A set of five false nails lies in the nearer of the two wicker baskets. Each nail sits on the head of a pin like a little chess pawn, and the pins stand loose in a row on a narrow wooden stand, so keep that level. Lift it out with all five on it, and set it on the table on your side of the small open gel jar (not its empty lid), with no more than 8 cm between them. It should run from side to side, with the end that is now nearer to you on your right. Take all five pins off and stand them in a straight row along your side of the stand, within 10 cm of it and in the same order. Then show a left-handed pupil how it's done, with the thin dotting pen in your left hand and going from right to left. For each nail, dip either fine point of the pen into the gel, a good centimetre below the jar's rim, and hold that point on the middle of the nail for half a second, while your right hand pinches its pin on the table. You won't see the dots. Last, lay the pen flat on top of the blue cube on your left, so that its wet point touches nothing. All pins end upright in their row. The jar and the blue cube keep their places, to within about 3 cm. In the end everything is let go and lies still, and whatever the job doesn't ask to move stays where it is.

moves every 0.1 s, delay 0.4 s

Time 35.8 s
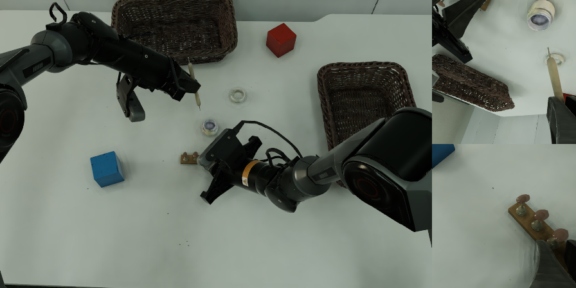C563 R491685331440563549562499578019 L487657358568572511453531583007

R499498502
R500498501
hold
hold
hold
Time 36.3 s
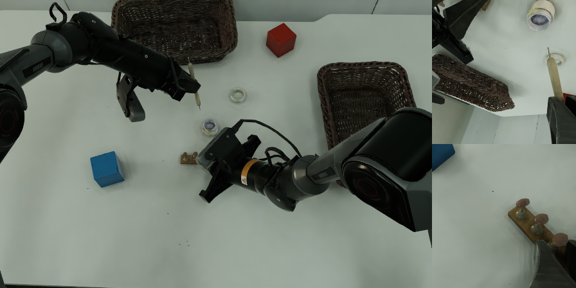C563 R491685332440563549562499578019 L487657358568572511453531583007

R500499501500501501487
R500499500500500501487
R500499500500500501494
hold
R503493498500502500500
R505488496500504499500
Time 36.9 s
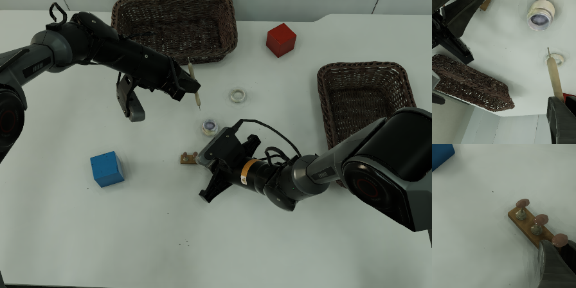C563 R491685332440563549562499578008 L487657358568572511453531583007

R505488489501511500500
R503492482501517500500
R505501474501523499500
R507506471500527499500
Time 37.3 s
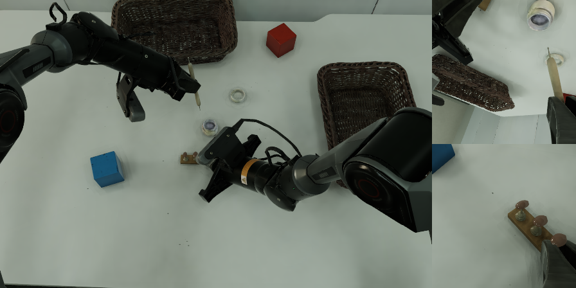C563 R491683332440562550564499577008 L487657358568572511453531583007

R505508479501523499500
R502510487501517500500
R502514496501509500500
R501515503501504501500
